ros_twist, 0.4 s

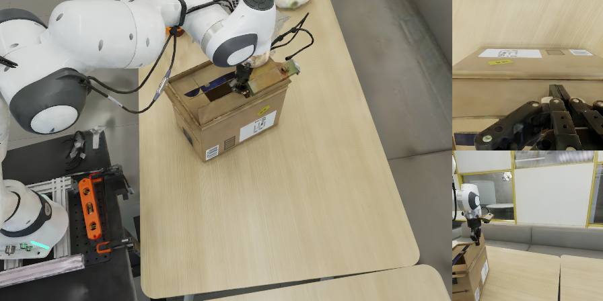R 650 209 334, 0 2 -100, -95 -31 -1, 0. Camera 439 -392 1206, 11 44 -89, 97 -23 1

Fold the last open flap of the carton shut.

twist: {linear: {x: -0.019, y: 0.096, z: -0.110}, angular: {x: 0.01, y: 0.00, z: 0.01}}
gripper: {position: 0.000}
